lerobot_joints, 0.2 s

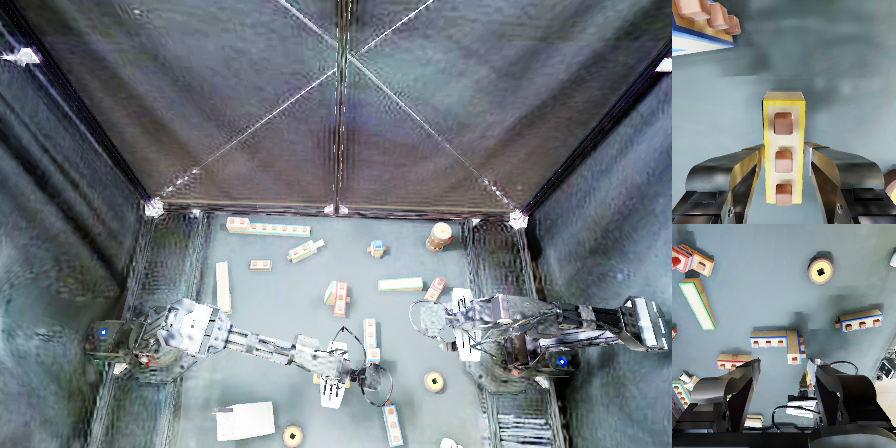R joints -1 -39 28 0 82 -1, -1 -253 265, 0 30 -95, -100 0 0, 46. L joints -9 30 -9 0 69 -5, -81 1 54, 0 0 -100, -99 10 0, 31. Camera -220 6 1246, 44 0 -90, 3 -100 2
{"right_j1.pos": -1.4, "right_j2.pos": -39.2, "right_j3.pos": 28.4, "right_j4.pos": 0.5, "right_j5.pos": 82.1, "right_j6.pos": -0.7, "right_grip.pos": 76, "left_j1.pos": -9.2, "left_j2.pos": 29.6, "left_j3.pos": -9.1, "left_j4.pos": 0.0, "left_j5.pos": 68.8, "left_j6.pos": -4.8, "left_grip.pos": 50}

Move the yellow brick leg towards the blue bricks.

{"right_j1.pos": -1.4, "right_j2.pos": -39.2, "right_j3.pos": 28.4, "right_j4.pos": 0.5, "right_j5.pos": 82.1, "right_j6.pos": -0.7, "right_grip.pos": 77, "left_j1.pos": -9.3, "left_j2.pos": 30.4, "left_j3.pos": -8.4, "left_j4.pos": 0.2, "left_j5.pos": 68.0, "left_j6.pos": -5.5, "left_grip.pos": 0}
